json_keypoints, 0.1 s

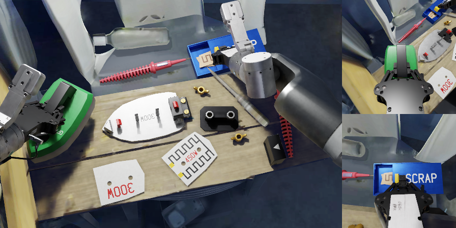R 619 -179 48, 64 4 -76, 6 -100 0, 0. L 502 230 191, 54 -46 -71, -65 -76 0, 22. Camera 124 68 1119, 32 -7 -95, -22 -97 0
{"right": {"points": [541.6, -184.0, 139.3, 618.2, -169.5, 47.6, 619.4, -189.5, 47.6]}, "left": {"points": [438.2, 285.4, 276.2, 488.8, 214.3, 191.2, 516.0, 246.2, 191.1]}}

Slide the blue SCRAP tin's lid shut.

{"right": {"points": [539.5, -161.3, 139.5, 616.0, -145.5, 47.8, 617.3, -165.5, 47.6]}, "left": {"points": [438.2, 285.5, 276.1, 495.9, 222.8, 191.1, 508.9, 238.0, 191.0]}}
